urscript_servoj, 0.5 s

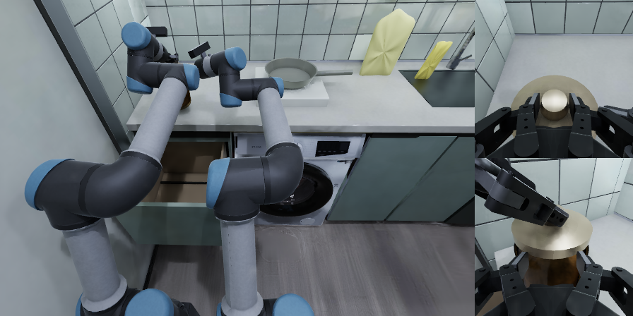R joints -174 -56 54 -139 -41 -32, 783 199 1025, 43 80 -42, 88 -47 -1, 60. L joints -187 -68 59 -131 -85 -4, 809 262 1062, 77 1 -64, 1 -100 0, 37. Camera -126 -66 1496, 68 4 -73, 4 -100 -2
servoj([-3.0438, -0.9819, 0.9464, -2.4186, -0.7097, -0.5512]) # right
rq_move(75) # right
servoj([-3.2603, -1.1899, 1.0320, -2.2843, -1.4759, -0.0779]) # left
rq_move(144) # left

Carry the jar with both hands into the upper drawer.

servoj([-3.0505, -1.0567, 1.0304, -2.3355, -0.6479, -0.6716]) # right
rq_move(76) # right
servoj([-3.2928, -1.3060, 1.1618, -2.2828, -1.3986, -0.1529]) # left
rq_move(255) # left
